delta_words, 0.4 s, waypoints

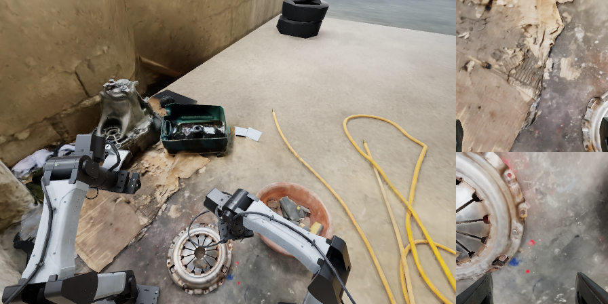R 46 709 269, 4 99 10, 98 -6 20, 61. L -335 578 387, 5 89 45, 99 1 -12, 98. Camera 882, 2 73 68, 100 -3 0

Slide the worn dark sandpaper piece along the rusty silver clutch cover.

R left 133 down 87 near 64 tipaway 4 cw 29 tipleft 2 close 1 L right 0
